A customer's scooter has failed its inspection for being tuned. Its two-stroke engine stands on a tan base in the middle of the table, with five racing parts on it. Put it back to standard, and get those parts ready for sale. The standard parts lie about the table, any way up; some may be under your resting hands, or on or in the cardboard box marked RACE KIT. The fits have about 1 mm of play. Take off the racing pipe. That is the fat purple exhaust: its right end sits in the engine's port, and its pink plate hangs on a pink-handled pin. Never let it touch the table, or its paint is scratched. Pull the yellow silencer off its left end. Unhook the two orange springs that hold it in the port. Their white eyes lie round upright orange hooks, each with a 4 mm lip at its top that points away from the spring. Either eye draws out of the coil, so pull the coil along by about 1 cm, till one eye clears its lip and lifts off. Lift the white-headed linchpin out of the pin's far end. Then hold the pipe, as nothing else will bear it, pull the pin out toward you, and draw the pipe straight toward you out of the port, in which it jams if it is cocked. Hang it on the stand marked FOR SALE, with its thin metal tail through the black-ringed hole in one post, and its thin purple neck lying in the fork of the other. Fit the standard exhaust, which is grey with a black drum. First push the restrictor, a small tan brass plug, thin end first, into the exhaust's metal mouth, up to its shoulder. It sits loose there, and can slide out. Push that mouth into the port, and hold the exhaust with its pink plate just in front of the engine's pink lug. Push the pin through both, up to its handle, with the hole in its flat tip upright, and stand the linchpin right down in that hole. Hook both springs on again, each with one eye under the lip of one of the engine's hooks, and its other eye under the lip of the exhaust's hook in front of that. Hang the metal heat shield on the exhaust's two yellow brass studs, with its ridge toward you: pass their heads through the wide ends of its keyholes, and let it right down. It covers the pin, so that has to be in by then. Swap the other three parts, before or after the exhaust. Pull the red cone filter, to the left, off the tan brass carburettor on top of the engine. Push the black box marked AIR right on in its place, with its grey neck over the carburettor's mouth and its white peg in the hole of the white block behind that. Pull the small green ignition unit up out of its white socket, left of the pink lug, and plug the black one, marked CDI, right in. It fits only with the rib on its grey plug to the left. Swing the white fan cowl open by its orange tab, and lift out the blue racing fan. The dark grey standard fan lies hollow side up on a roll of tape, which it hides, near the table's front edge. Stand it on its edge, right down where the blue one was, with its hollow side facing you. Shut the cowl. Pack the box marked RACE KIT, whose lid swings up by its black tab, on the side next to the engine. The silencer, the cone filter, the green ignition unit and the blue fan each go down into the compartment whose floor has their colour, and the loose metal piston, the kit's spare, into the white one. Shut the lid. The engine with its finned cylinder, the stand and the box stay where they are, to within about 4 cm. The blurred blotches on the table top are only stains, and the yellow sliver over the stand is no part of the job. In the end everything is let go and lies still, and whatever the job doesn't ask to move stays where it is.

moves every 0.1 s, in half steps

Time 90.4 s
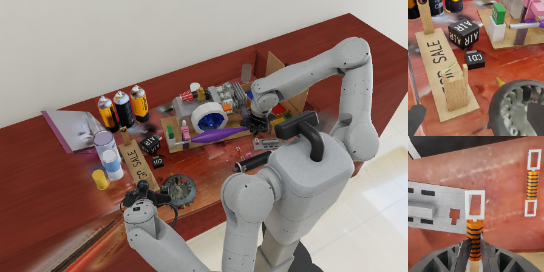C549 R546779486498599513403501477012e616669480 L447748408494557582600497509083e508751318

R458604463506488504490e426544527
R484552473500492502490e467524512
R498514494
R502502498
hold
